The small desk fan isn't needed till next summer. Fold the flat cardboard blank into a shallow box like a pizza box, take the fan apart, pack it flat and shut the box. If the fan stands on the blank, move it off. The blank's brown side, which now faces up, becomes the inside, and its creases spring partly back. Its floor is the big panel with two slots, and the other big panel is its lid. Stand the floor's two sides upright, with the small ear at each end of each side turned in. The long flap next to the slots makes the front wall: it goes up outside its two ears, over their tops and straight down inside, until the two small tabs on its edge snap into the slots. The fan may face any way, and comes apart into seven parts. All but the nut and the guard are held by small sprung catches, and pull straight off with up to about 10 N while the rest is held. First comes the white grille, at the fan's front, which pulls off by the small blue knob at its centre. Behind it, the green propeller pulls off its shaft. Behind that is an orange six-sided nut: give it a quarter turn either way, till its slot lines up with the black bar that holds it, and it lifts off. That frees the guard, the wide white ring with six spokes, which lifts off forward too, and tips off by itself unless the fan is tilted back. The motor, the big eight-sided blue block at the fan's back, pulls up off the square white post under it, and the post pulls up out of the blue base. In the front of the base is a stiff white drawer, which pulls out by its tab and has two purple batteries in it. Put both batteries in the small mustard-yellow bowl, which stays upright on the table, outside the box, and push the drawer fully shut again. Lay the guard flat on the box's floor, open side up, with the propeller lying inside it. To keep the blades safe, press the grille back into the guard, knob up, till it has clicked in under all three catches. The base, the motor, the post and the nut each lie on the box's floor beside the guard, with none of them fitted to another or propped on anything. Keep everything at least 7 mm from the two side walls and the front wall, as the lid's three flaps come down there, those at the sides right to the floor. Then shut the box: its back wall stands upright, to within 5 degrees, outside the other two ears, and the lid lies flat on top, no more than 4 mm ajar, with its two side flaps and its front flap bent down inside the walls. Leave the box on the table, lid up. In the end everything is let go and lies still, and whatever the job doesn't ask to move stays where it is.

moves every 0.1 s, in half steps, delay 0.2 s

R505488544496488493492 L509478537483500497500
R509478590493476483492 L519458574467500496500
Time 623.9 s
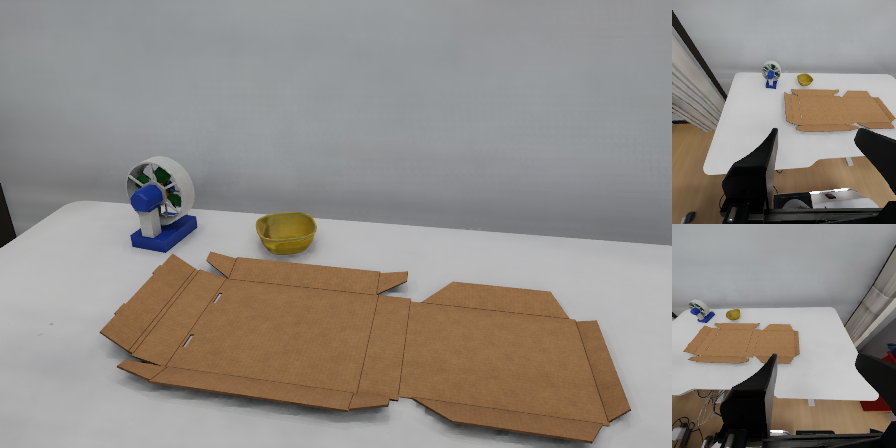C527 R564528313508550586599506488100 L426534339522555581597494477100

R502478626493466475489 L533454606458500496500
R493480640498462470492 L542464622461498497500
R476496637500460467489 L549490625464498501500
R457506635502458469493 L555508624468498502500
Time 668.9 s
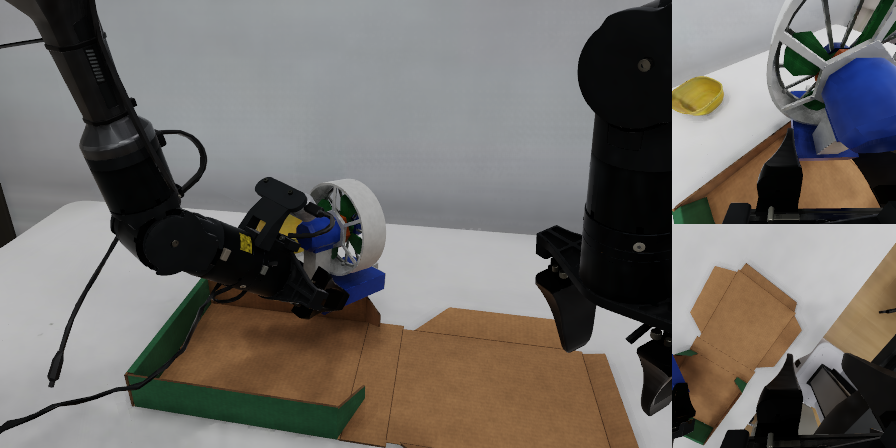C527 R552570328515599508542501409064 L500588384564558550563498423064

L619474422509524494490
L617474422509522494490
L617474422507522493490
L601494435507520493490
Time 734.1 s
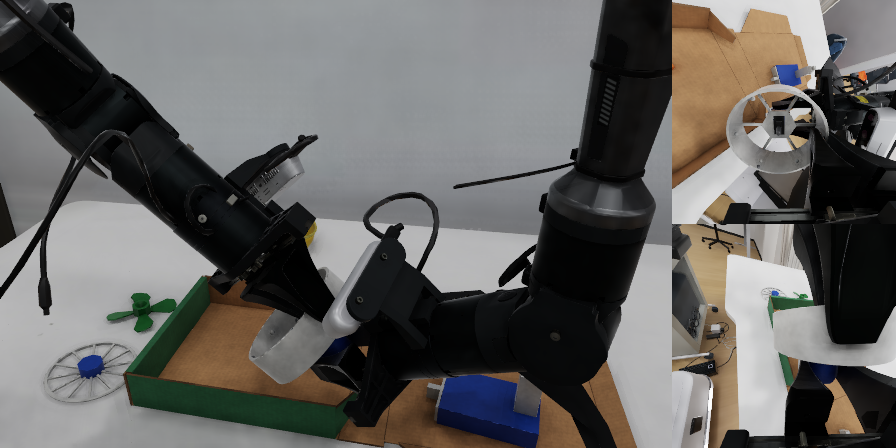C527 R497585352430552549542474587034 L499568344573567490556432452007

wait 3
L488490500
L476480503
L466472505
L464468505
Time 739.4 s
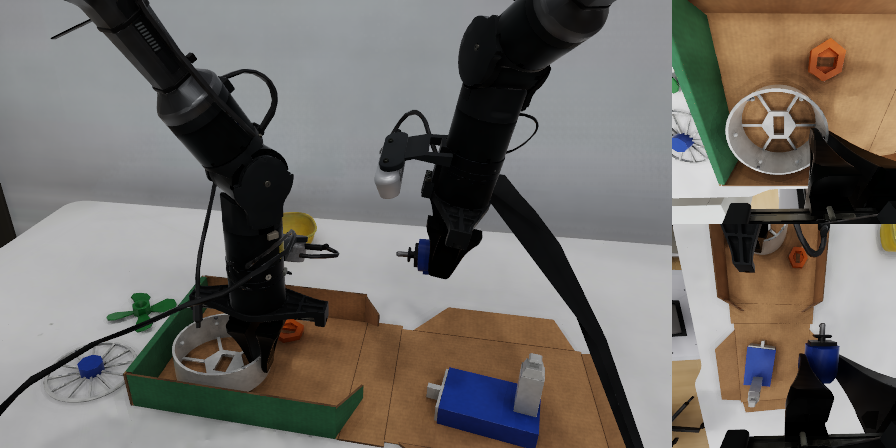C527 R528578380484598511519492598034 L480603368500600503598500481007

hold
hold
L500500500500500500514
L500500500500500500514
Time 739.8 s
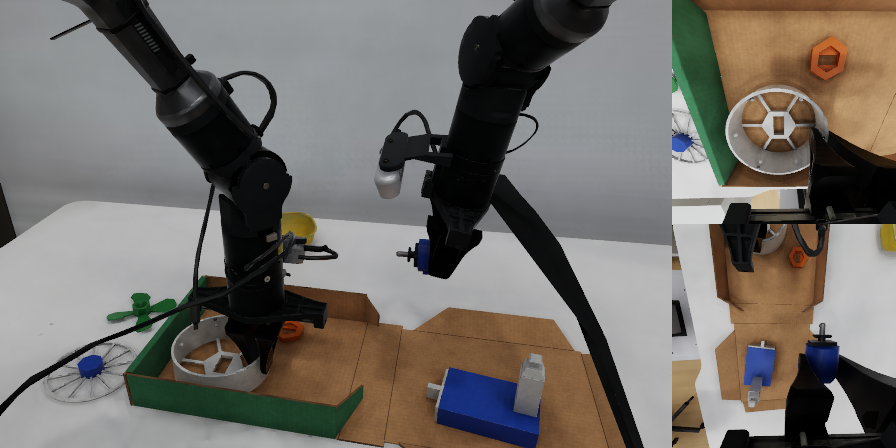C527 R528578380484598511519492598034 L480603368500600503598500481007

L500500500500500500510
hold
hold
hold
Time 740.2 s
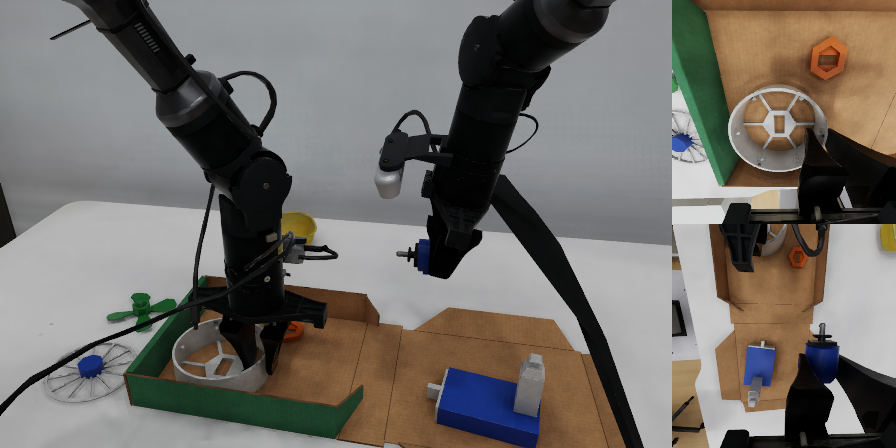C527 R528578380484598511519492598034 L480603368500600503598500481019

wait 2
L494460503
L489420506
R463512509 L459406528498500500506
R426526519 L428410547498500500506
R397536524498502500490 L405434566498500500509
R391540525 L398452571498500498506
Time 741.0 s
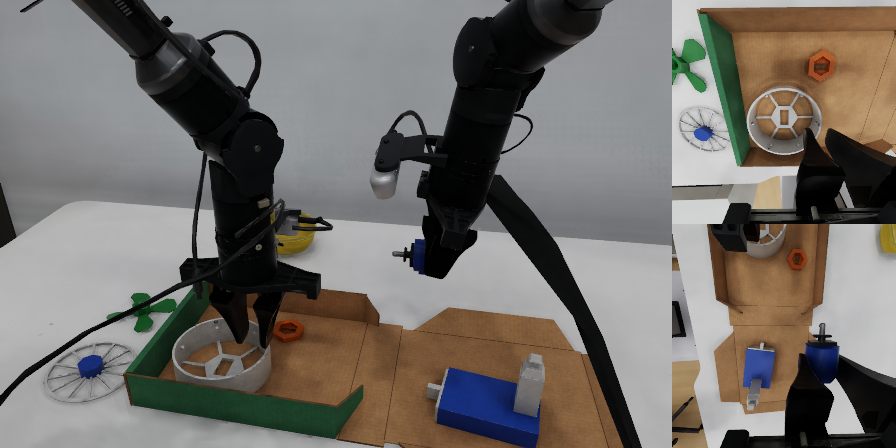C527 R525579381485598512519491598034 L477593370500600504598501480023

R403540523496504501490 L392474574496500499509
R414540521 L391488576496500499507
R440550514492502502490 L393504578498502498509
R461558510490502502490 L397518575498502498506
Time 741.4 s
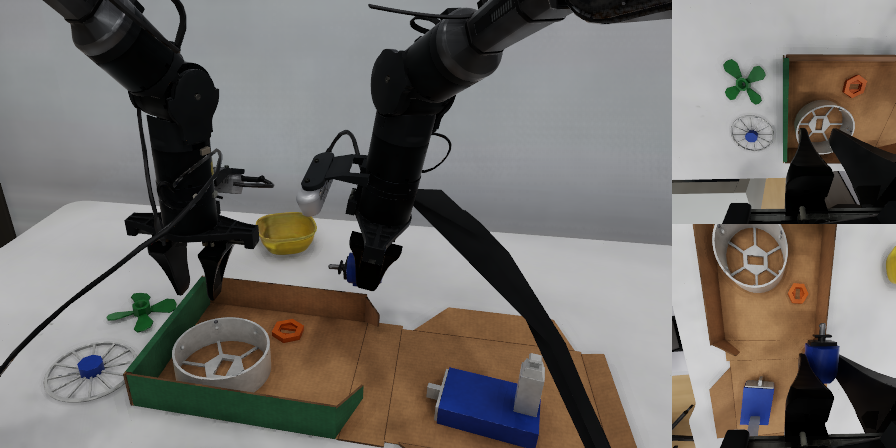C527 R507586386484598511519492598034 L459587382500600502598501481035

R482564503488500502490 L400540571496502499508
R494566501486502503490 L402552572498502498506
R498554500491502504490 L436536549
R500542500 L471516528
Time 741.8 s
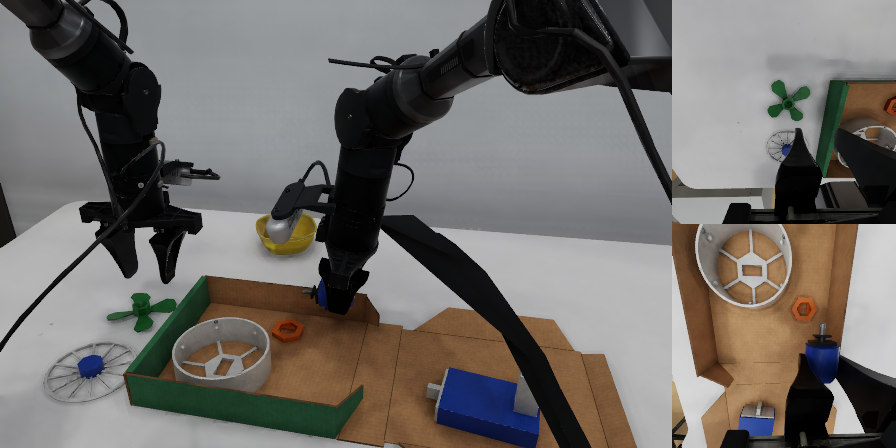C527 R501596387485599506519497598034 L441591394499600500598501481046

R501530504 L498500513
R499522506 L506496509
R500518508 L506498509
R500516508 L504498507
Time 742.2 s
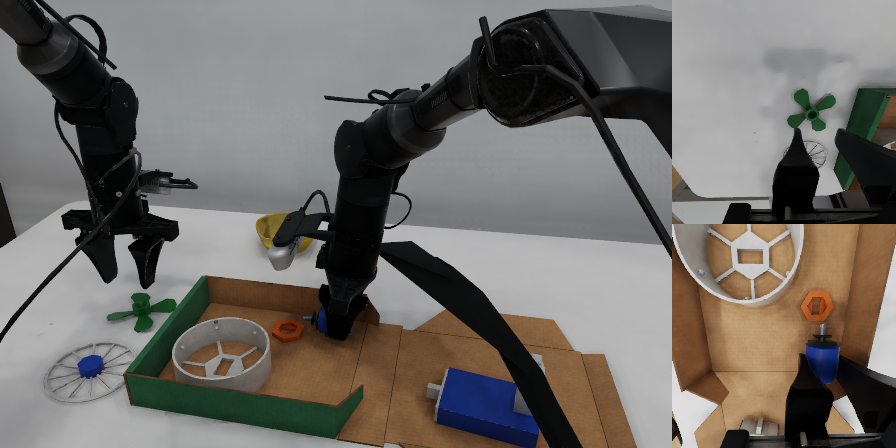C527 R501604386485599501519501598034 L434595398499600499598501480048

R500508508 L501500504
R500504508
R499504506
R501502506
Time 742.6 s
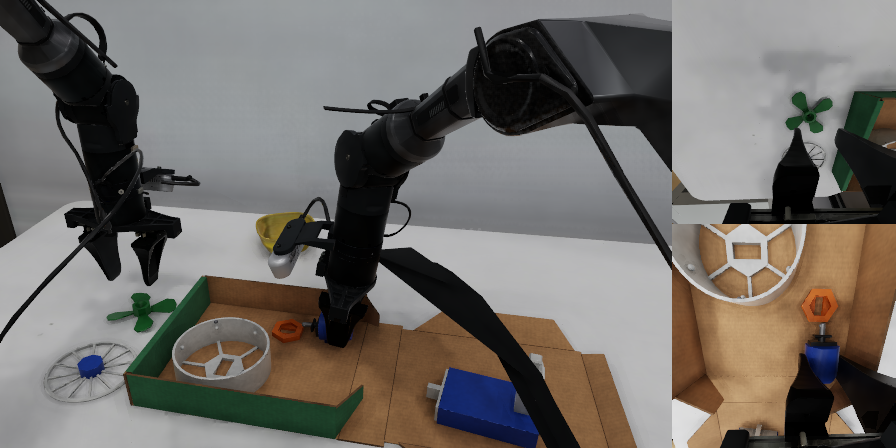C527 R501606386485599502519501598034 L435594399500600500598500480048

R501502506
R501502506
R501502504
hold
hold
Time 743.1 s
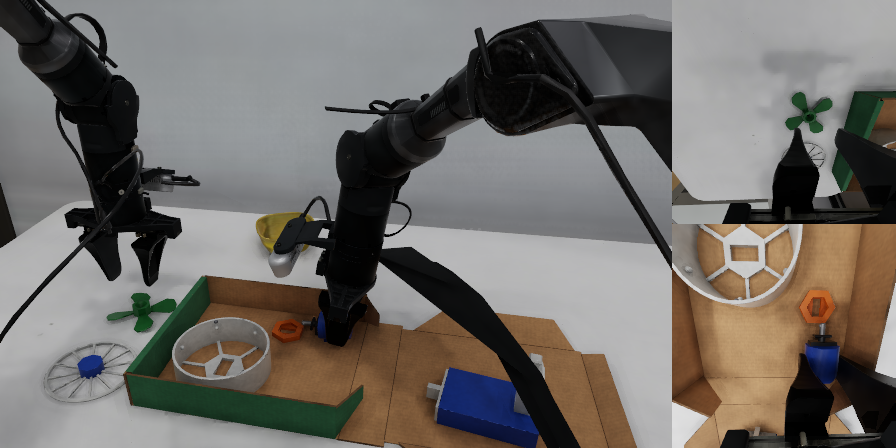C527 R500606387484599503519501598034 L435594399500600500598500480048

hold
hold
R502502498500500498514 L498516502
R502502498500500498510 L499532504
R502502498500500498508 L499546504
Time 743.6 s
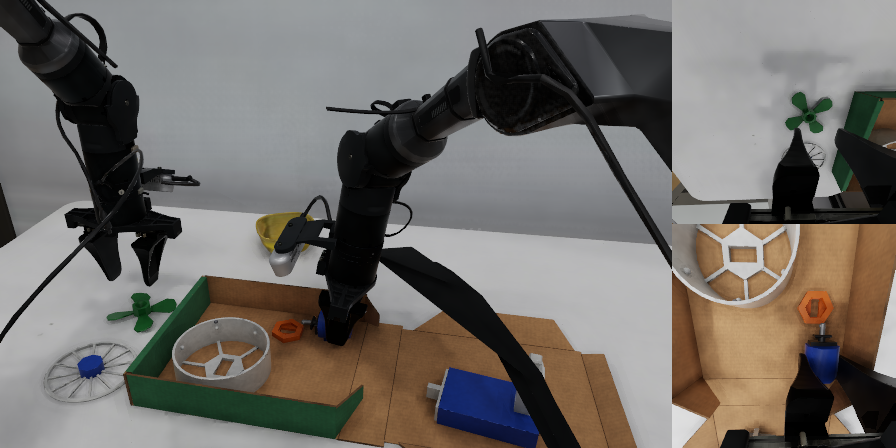C527 R500606387483599503520501598034 L435595399500600500598500480048

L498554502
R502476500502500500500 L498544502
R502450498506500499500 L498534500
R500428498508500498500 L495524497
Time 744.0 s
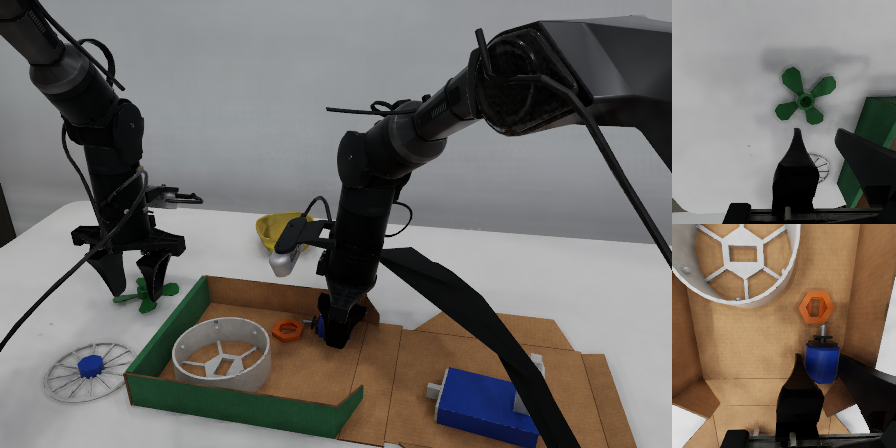C527 R500606387483599503520501598043 L436602400501600500598499480048

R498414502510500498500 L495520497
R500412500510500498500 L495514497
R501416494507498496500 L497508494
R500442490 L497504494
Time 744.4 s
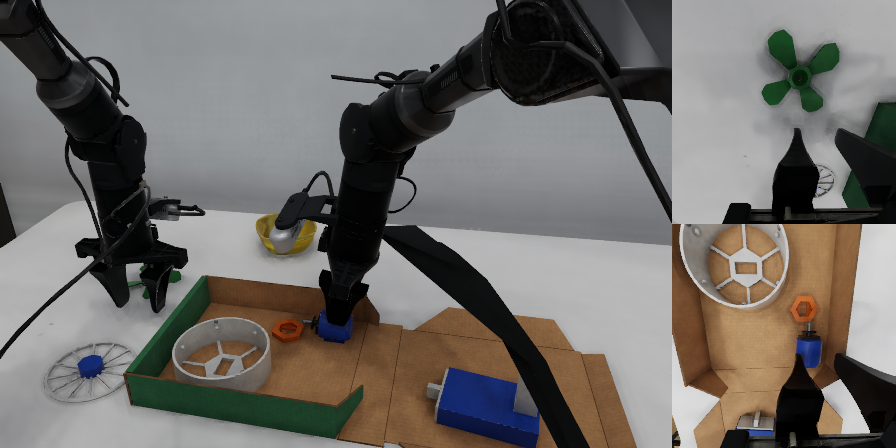C527 R501597388483598508521496598043 L436606400501600501598499480048

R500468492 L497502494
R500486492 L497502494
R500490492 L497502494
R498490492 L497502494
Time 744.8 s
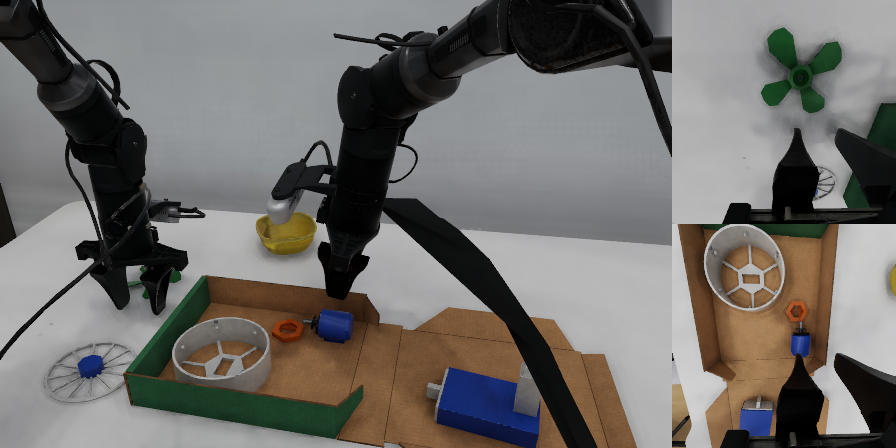C527 R501589388484598510520493598043 L436606400501600501598499480048

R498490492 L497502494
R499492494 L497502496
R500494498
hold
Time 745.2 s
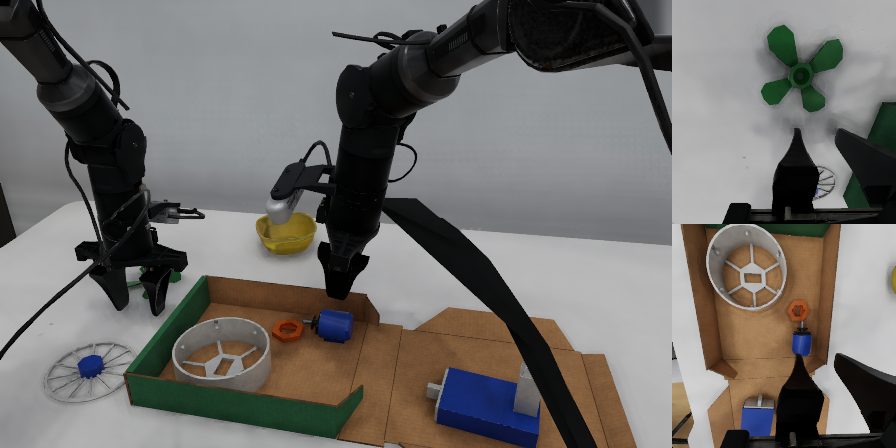C527 R501589388484598510520493598043 L435607400501600500598499480048

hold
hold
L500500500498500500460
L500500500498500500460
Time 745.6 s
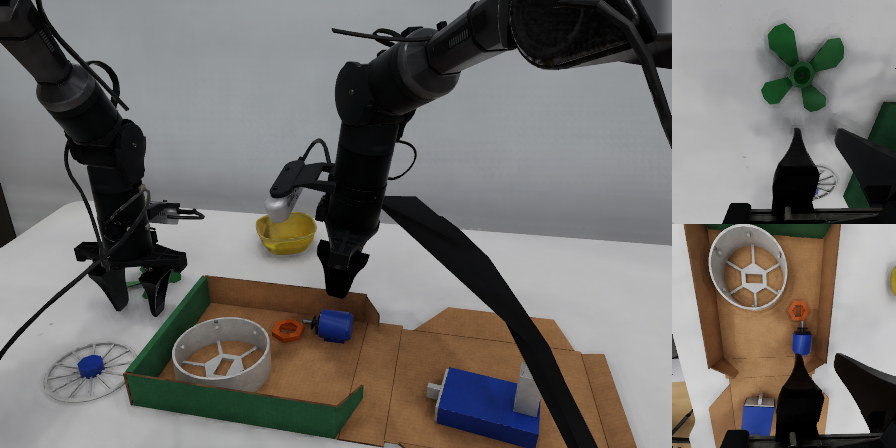C527 R501588387485598510520493598043 L435607400501600500598499480048

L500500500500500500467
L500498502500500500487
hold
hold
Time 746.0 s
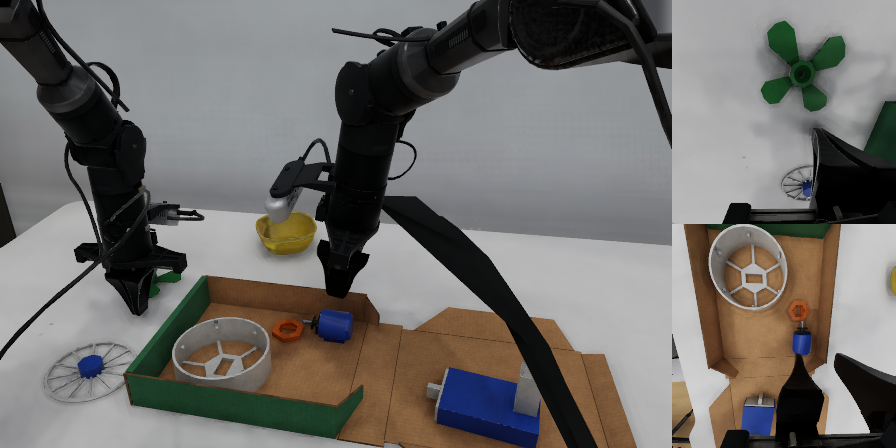C527 R501588387485598510520493598043 L435607399501600500598499480000

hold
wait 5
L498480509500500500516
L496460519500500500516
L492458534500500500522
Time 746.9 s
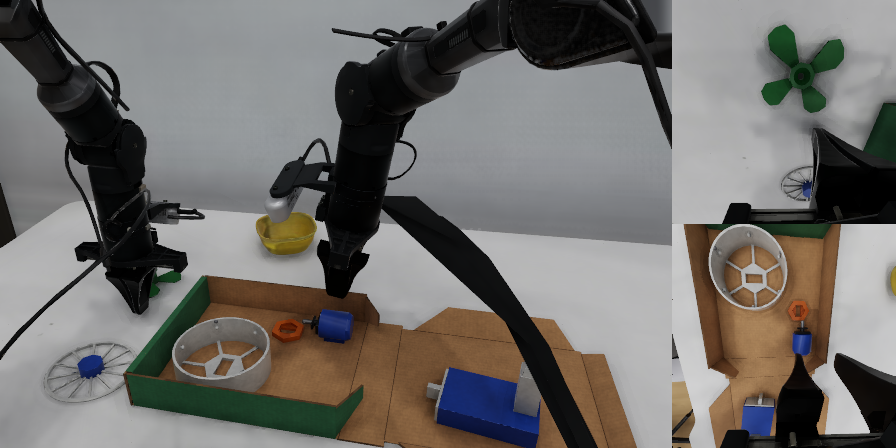C527 R501588387485598510520493598043 L435607400501600500598499480002

L491460547502500500512
L489474557502500500515
L488488562500500500510
L487498560498500500514
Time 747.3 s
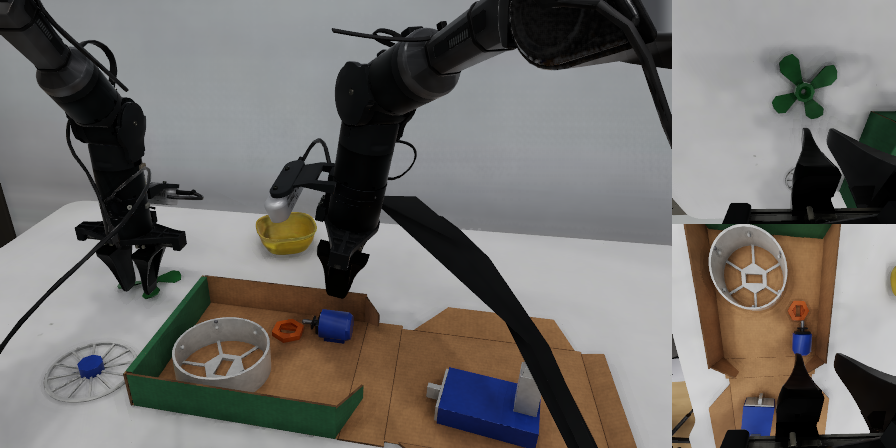C527 R501588387485598510520493598043 L434601406500600501598500481029

L489502557498500500510
L493502536498500500505
L497502515
hold
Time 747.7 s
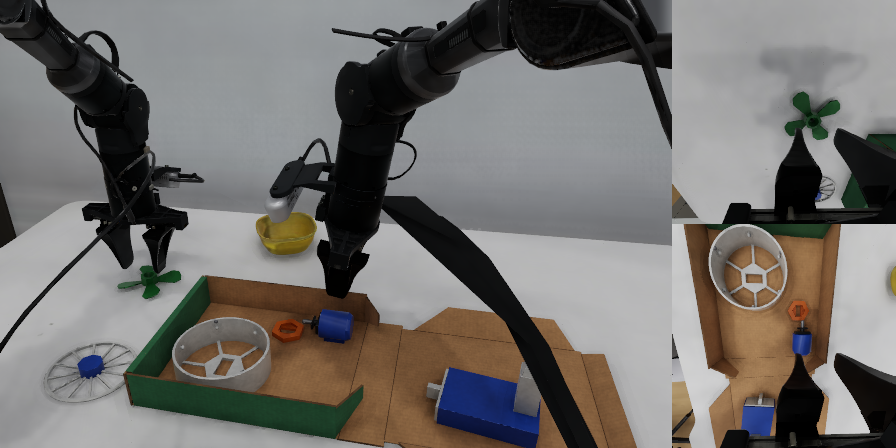C527 R501588387485598510520493598043 L432600417500600501598500481045

hold
hold
hold
hold
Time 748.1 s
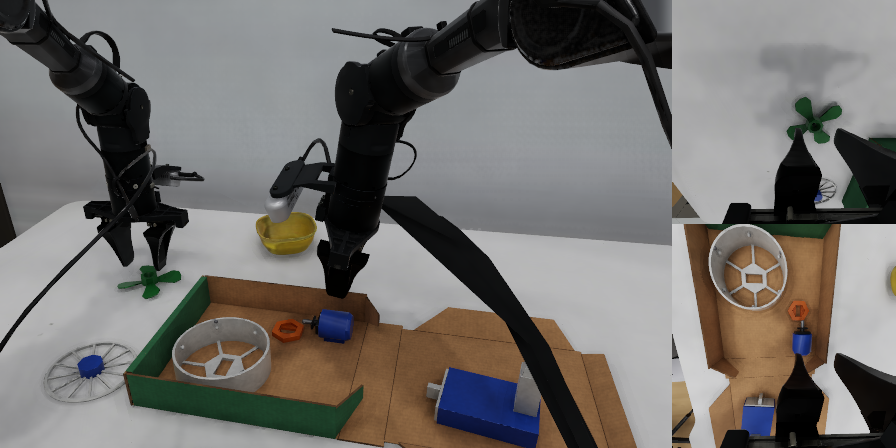C527 R501588387485598510520493598043 L432601418500600501598500481045

L502510500
L500522500
L500526502
L500528502
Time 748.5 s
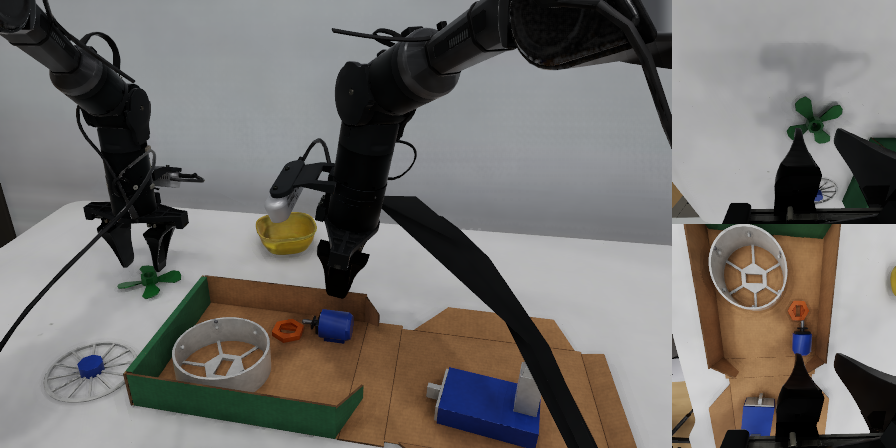C527 R501588387485598510520493598043 L432601418500600500598500481045

L501522504
L501520506
L501512506
L501508504
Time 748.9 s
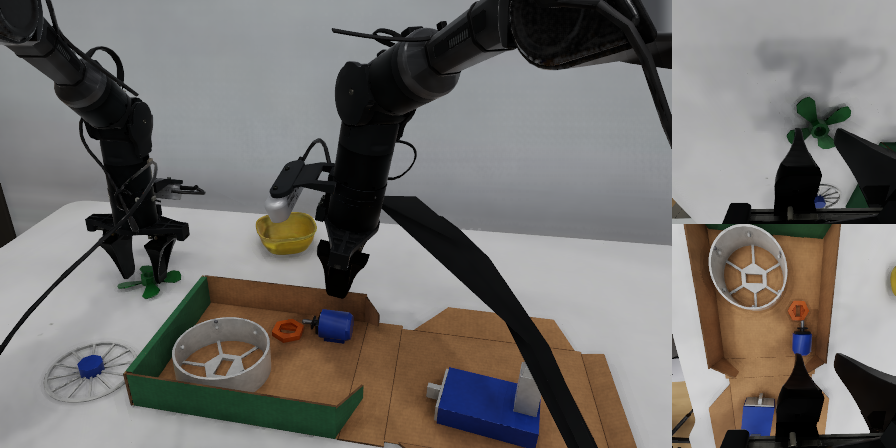C527 R501588387485598510520493598043 L432605417500600498598500481045

L501504504
L501502504
L501502504
L501502504
hold
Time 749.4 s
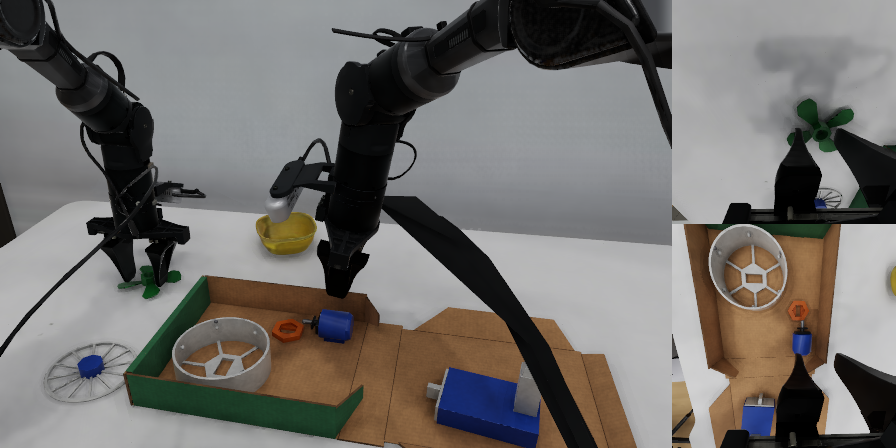C527 R501588387485598510520493598043 L432607417500600499598500481045

hold
hold
L500502498500500500460
L499502496498500500460
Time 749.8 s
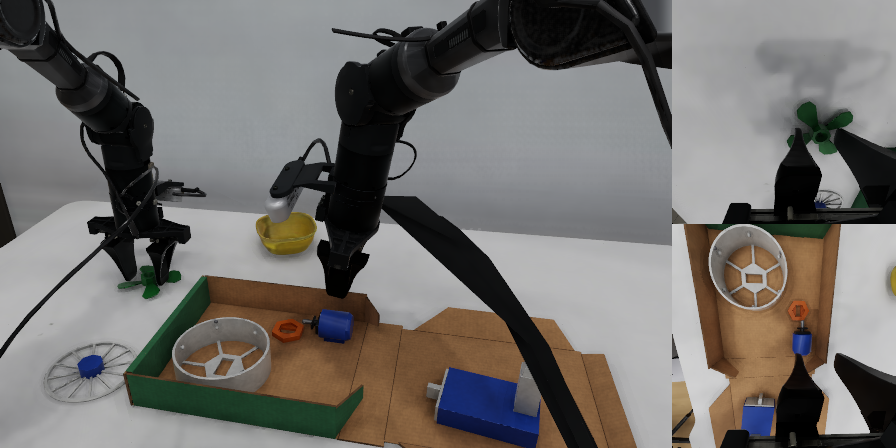C527 R501588387485598510520493598043 L432607418500600500598500481045

L500500498498500500469
L500500498500500500478
L500500498500500500478
L500500498498500500478
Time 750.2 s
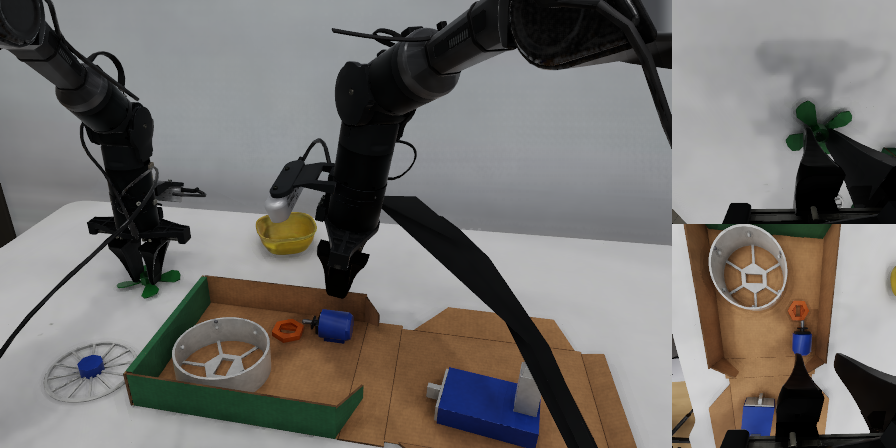C527 R501588387485598510520493598043 L432607418500600500598500481022

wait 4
R531496482518504486506 L500474500
R562492461537506472506 L500446500
R582488451555502477511 L500422498
R586482452561496490509 L501402504
R586482451549492513513 L524408479
R584482449537492532509 L549420450
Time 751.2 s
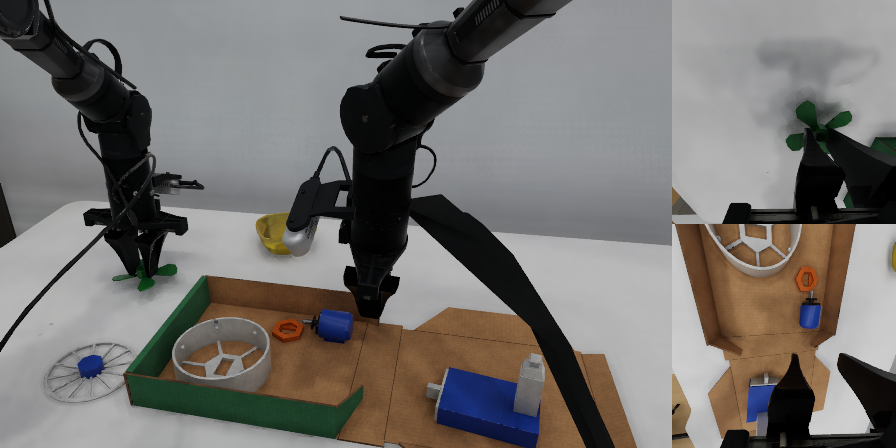C527 R512588378499596527518474595054 L431601417499600498598500481022

R585482447525498546512 L569436423
R587482442517506556508 L579446413
R580482441506514562511 L580460411
R576482442501522565508 L581470413
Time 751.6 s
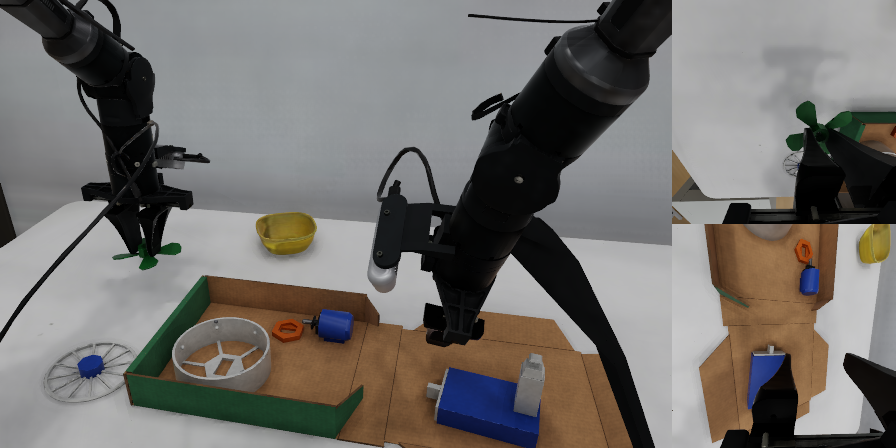C527 R529585368485588545522459588070 L438590408499600497598500481022

R565484445489526567510 L581482413506500497490
R557486446482528567506 L579488413506500497490
R552486451476528566508 L577500416506500499490
R548488452472528563505 L580510417506498499490
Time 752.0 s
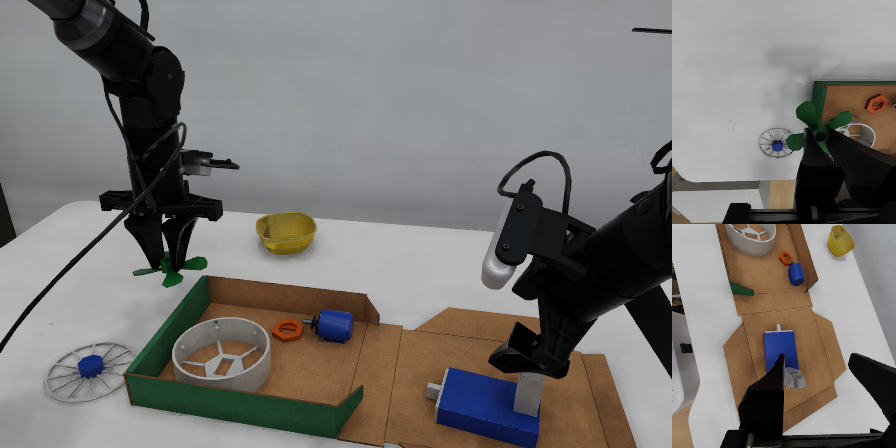C527 R544583359463580548547471584083 L451586391499600496598500480022

R526494464478518545500 L574526422506498499490
R506500476487508525500 L569536427506498497490
R494502489494500511500 L548548454507500496490
R493502495497500507500 L530562476506500497490
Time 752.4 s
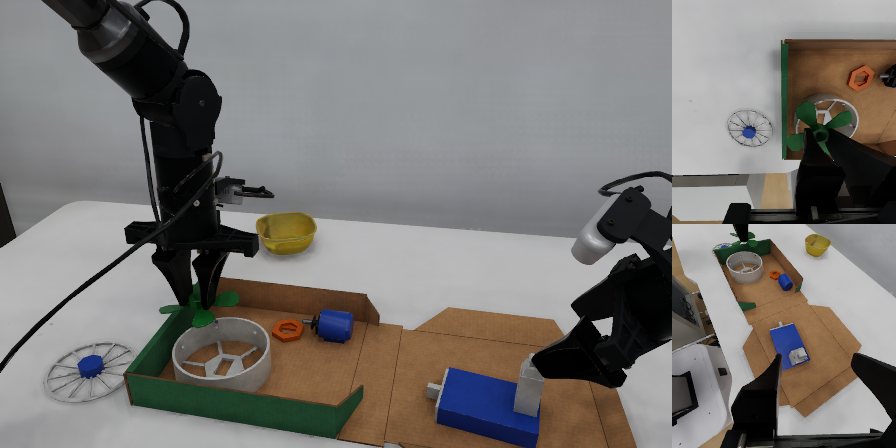C527 R552581353449573546564496577089 L463590376499600497598500481022

R495502497497500507500 L513558493
R495502497497500507500 L508546498
R495502497 L506534501
L504526501
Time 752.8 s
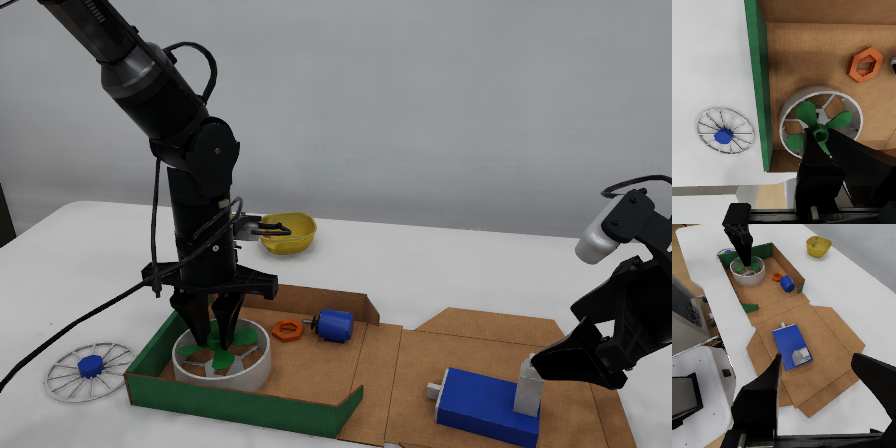C527 R551581352447572545564499577089 L467599372500600498598500482022

L504522499
L504520499
L504512499
L502506500
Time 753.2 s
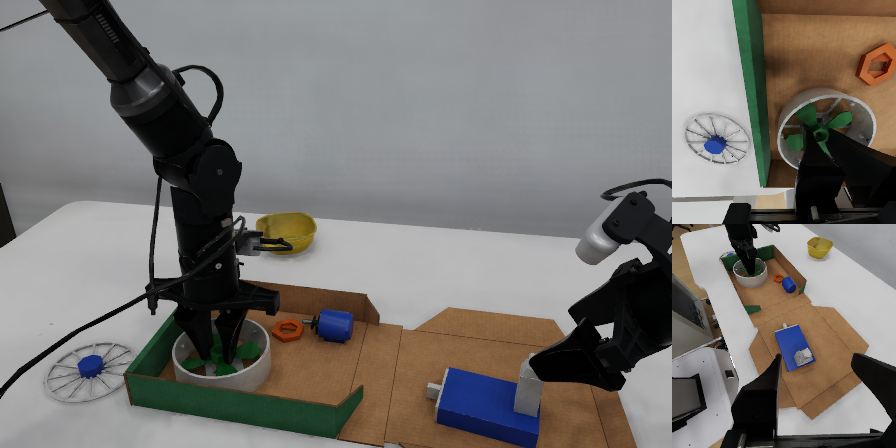C527 R551581352446571545564501577089 L467603372500600499598499482022

hold
hold
hold
L502500500502502502519
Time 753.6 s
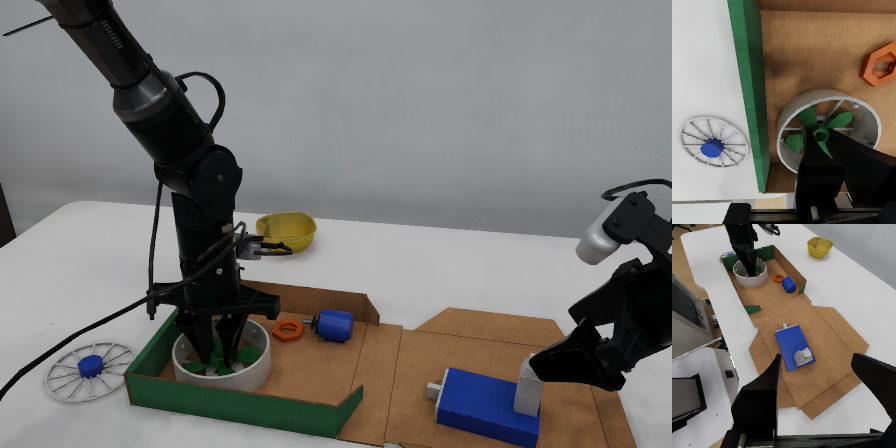C527 R551581352446571545564501577089 L467604372500600499598499482022

L502500500502502500519
L502500500500502500514
hold
hold
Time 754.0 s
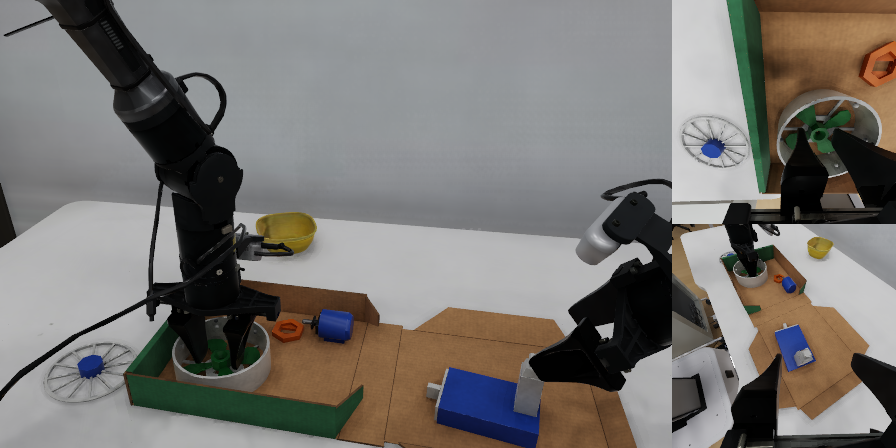C527 R551581352446571545564501577089 L467605372500600500598500481039

hold
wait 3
L498458500
L496416501
L467398500
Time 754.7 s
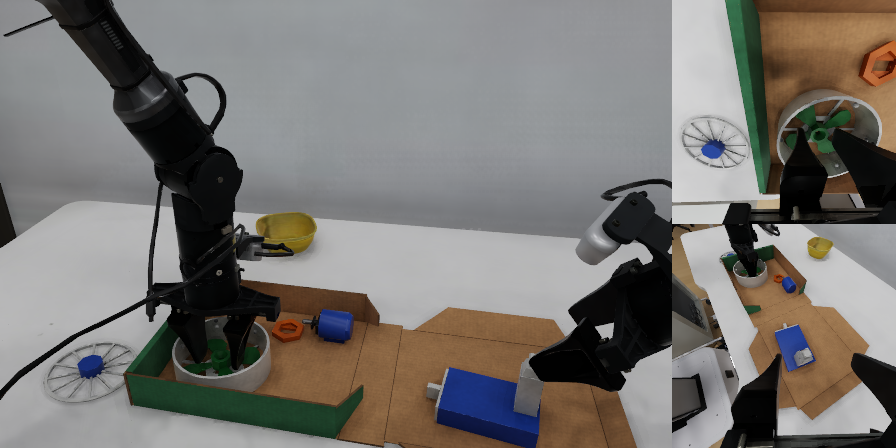C527 R551581352446571545564501577089 L467604372500600500598500481040

L441398499
L404430498
L379458495
L373490494498496502506
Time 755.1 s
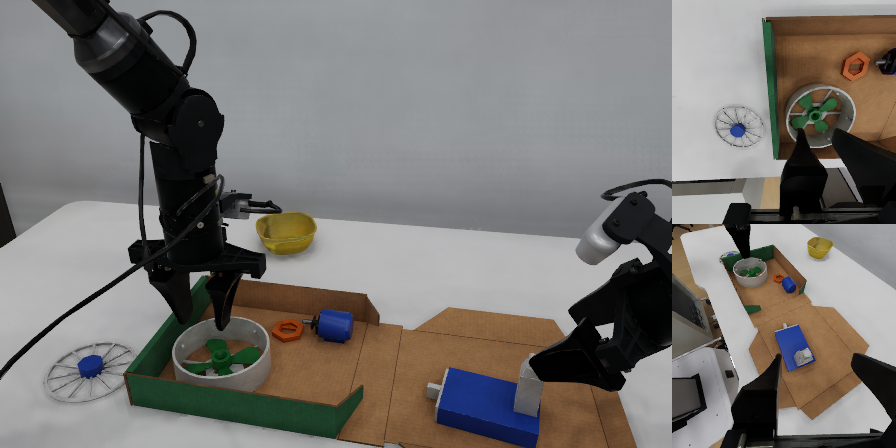C527 R551581352446571545564501577089 L462590373501600501598499479040

L373510494500498500506
L381536497502498500505
L388552502
L430538506
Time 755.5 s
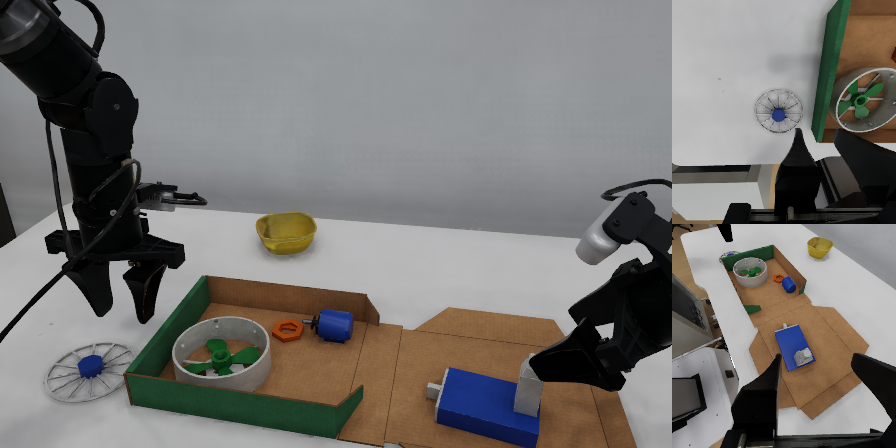C527 R551581352446571545564501577089 L441589371499600498598501480046

L466520505
L490506502
L496502499
L498502498
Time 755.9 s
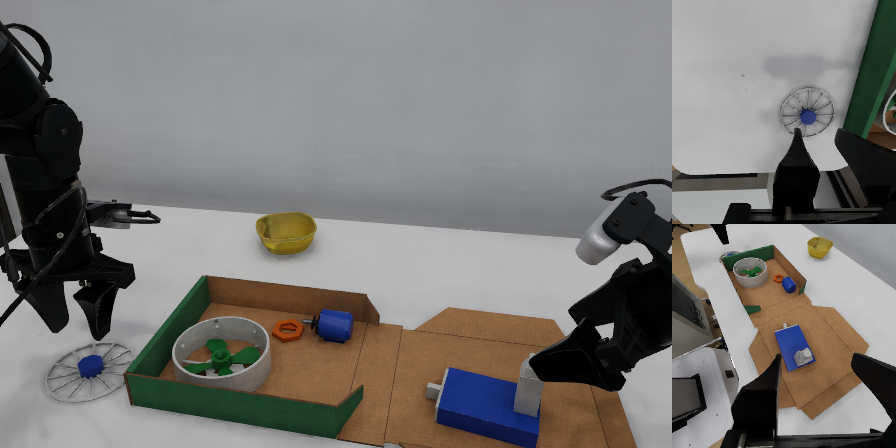C527 R551581352446571545564501577089 L430594372500600500598500480047

L497502496
L498502498
hold
hold
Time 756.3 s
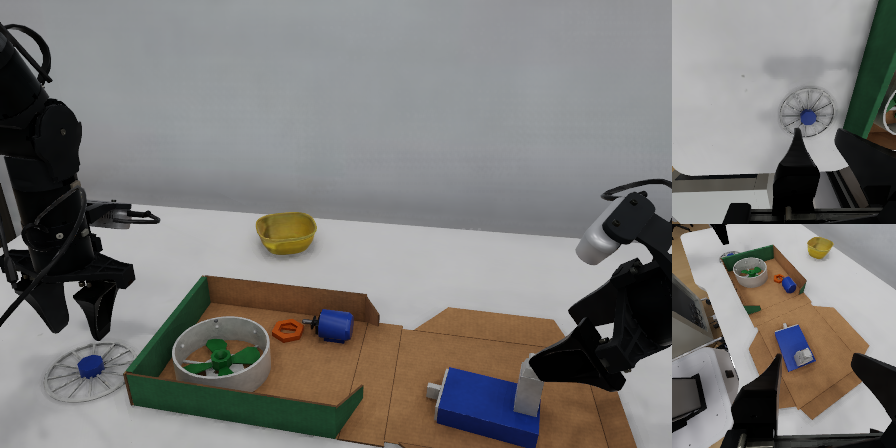C527 R551581352446571545564501577089 L430594372500600500598500480047

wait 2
L498518500
L496534499
L498548500
L498554502
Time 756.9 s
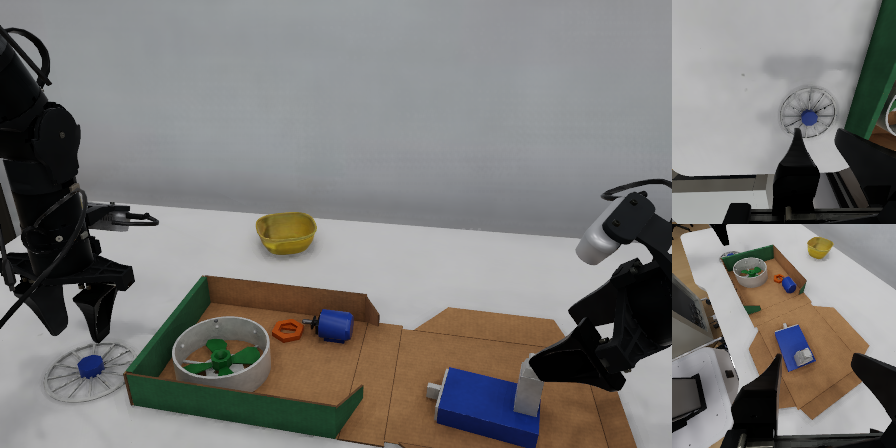C527 R551581352446571544564501577089 L430596371500600500598500481047

L500546502
L498534502
L498524502
L498520502
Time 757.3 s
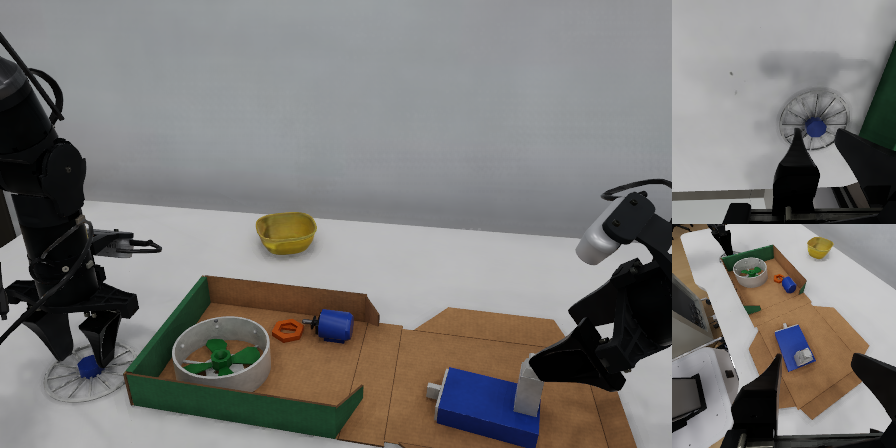C527 R551581352446571544564501577089 L430604371501600499598499481047

L498512502
L498506500
hold
hold
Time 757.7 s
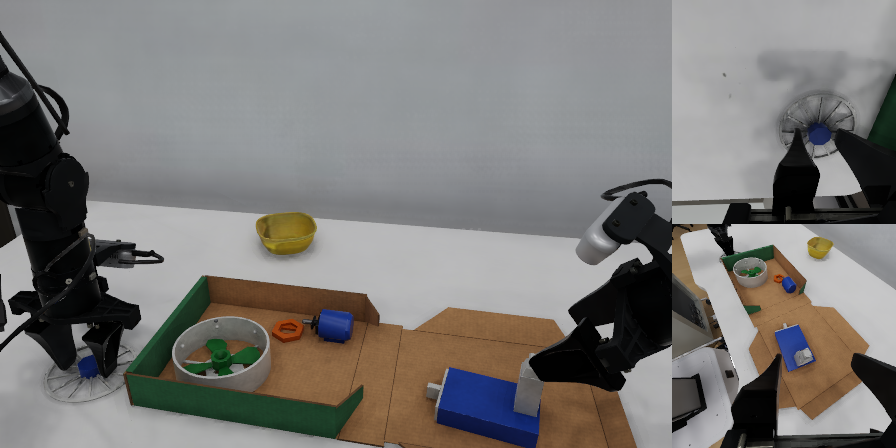C527 R551581352446571544564501577089 L430607371501600500598499481047

hold
L498500500498500500460
L498500500498500500460
L500500500500502500468
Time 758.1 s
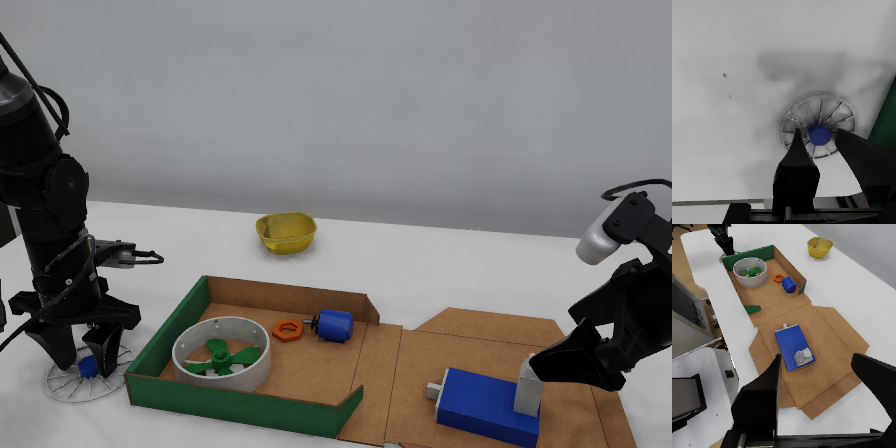C527 R551581352446571544564501577089 L430607371501600500598499481040

L500498502500502500476
L500500502500500500476
L500500500500500500476
hold
